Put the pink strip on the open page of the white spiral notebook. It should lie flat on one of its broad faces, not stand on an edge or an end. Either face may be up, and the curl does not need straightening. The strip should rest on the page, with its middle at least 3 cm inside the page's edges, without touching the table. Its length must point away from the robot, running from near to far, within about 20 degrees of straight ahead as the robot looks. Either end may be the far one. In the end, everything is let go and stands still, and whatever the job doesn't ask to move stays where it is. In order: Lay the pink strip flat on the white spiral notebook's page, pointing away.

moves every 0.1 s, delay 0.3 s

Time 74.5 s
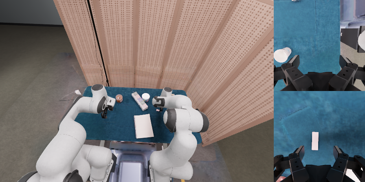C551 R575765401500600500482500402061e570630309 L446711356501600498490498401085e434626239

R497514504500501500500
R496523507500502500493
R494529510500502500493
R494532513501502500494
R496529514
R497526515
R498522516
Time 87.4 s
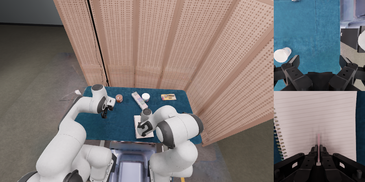C551 R528779353500600500600500499003e557623296 L446711356501600498490498401085e434626239

R500501501
R500503501
R500503501500500500538
R499503501500501500538
R499502501500501501536
R498502501500501501528
R498502501500501501520
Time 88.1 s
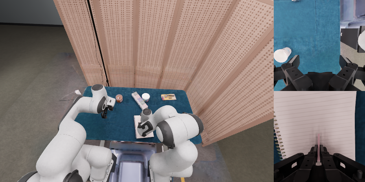C551 R529779353500600500600500499010e557623296 L446711356501600498490498401085e434626239

R498502501500501501511
R498502501
R498501501
R498501502
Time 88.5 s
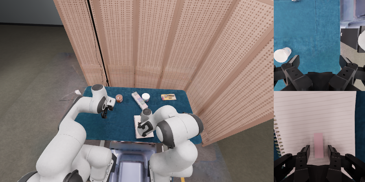C551 R529779352500600500600500499040e557623296 L446711356501600498490498401085e434626239

R498500503
R498500503
R499500502
R499500502
hold
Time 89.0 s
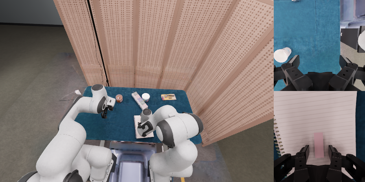C551 R529780352500600500600500499041e557624296 L446711356501600498490498401085e434626239

hold
R500492500500500500507
R500485500500500500507
R500470499500499500526
R502456499501498499520
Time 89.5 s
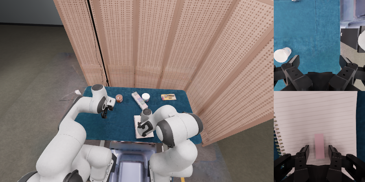C551 R528780353500600500600500498041e557624297 L446711356501600498490498401085e434626239

R506442498501497497534
R508434496501496496526
R509447494501496496518
R508464492501496496510
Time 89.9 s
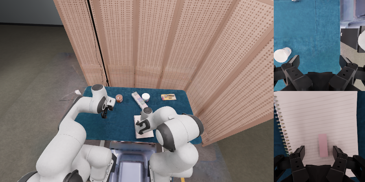C551 R526774354496600500600504495063e555622291 L446711356501600498490498401085e434626239

R506481490500497497500
R506493488499497498500
R506498488499497498500
R506499488499497498500
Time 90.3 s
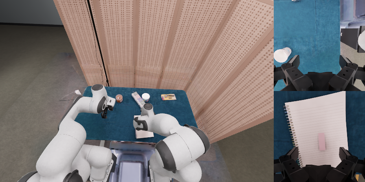C551 R527761356498600501600502496085e553619275 L446711356501600498490498401085e434626239

R505498490
R504496494
R503496497
R502497500
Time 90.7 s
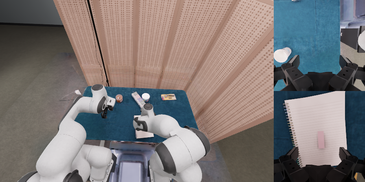C551 R528761354499600500600501498085e552618273 L446711356501600498490498401085e434626239

hold
hold
hold
hold
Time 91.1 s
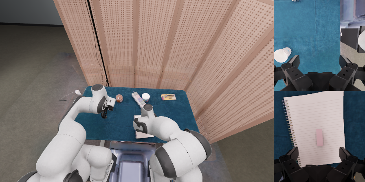C551 R528759353500600501600500499085e552618270 L446711356501600498490498401085e434626239

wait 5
R499502501
R498501501
R498501501
R498500501
R498500502
R498499502
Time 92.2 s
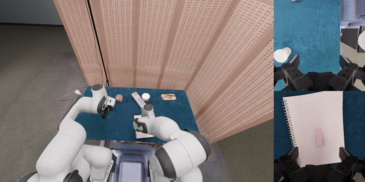C551 R529759352500600501600500499085e552618270 L446711356501600498490498401085e434626239

R499499502
R499499502
hold
hold
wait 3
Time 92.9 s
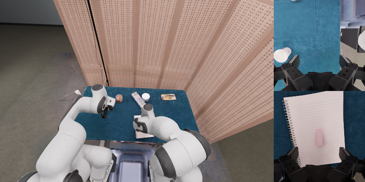C551 R528759353500600501600500499085e552618270 L446711356501600498490498401085e434626239

hold
hold
hold
hold
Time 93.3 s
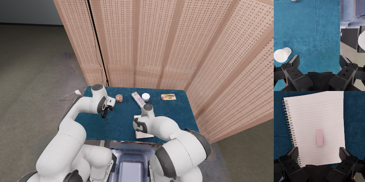C551 R528759353500600501600500499085e552618270 L446711356501600498490498401085e434626239

done
